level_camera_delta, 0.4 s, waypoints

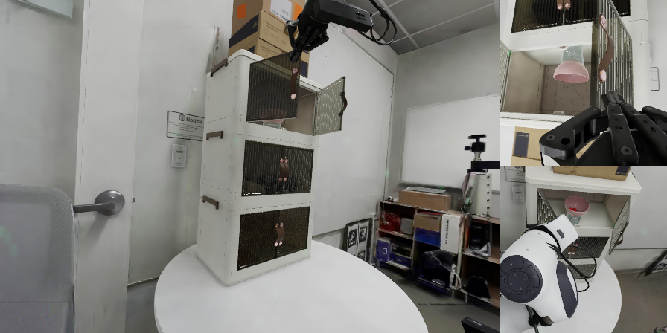R 107 -313 589, -28 48 83, -94 2 -34, 0. Camera 442, 0 2 100, 100 -7 0

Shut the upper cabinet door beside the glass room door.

R517498561500489503500
